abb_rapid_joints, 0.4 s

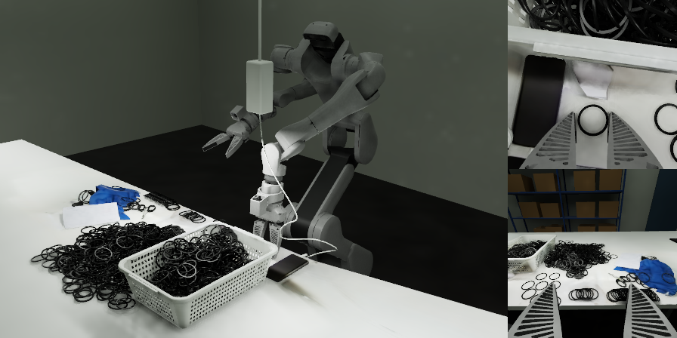R joints -128 3 8 -164 6 -18 5, 335 -260 217, 92 0 -38, -1 -100 -2, 119. L joints -46 35 130 -84 -158 24 44, 549 184 17, 16 2 -99, 13 -99 0, 58. Camera 1743 1194 879, -70 -62 -34, -66 75 0
T_ROB_R: MoveAbsJ [-128.2,3.1,7.9,-163.6,6.3,-17.8,5.1], vmax, fine, tool0;
T_ROB_R: g_MoveTo 118.9;
T_ROB_L: MoveAbsJ [-45.6,35.2,129.6,-84.2,-157.8,24.0,44.4], vmax, fine, tool0;
T_ROB_L: g_MoveTo 57.8;

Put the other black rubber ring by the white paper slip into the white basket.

T_ROB_L: MoveAbsJ [-45.6,35.0,129.7,-84.1,-157.8,23.8,44.2], vmax, fine, tool0;
T_ROB_L: g_MoveTo 42.8;
